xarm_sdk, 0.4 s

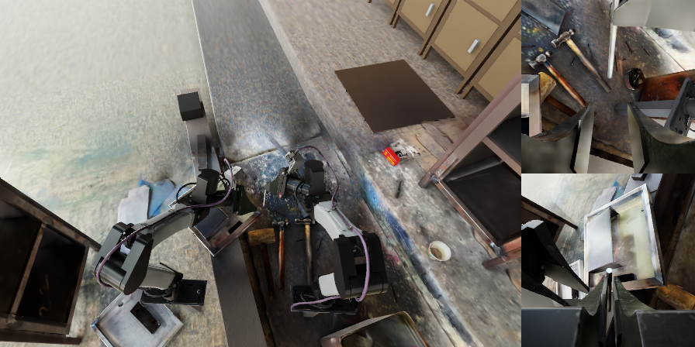R 334 -55 547, 50 80 -33, 57 -60 -57, 5. L 271 4 512, 35 -84 -42, -61 -55 58, 35. Camera -157 -48 1362, 56 2 -83, 5 -100 0
right.set_servo_cartesian([334.3, -55.3, 546.9, -120.1, -48.7, -8.8])
right.set_gripper_position(51)
left.set_servo_cartesian([271.1, 3.6, 512.3, 126.2, -44.4, -4.2])
left.set_gripper_position(338)

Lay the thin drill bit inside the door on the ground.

right.set_servo_cartesian([337.7, -54.8, 551.4, -118.9, -50.8, -9.6])
right.set_gripper_position(0)
left.set_servo_cartesian([281.8, -0.6, 521.4, 125.3, -47.8, -1.6])
left.set_gripper_position(328)
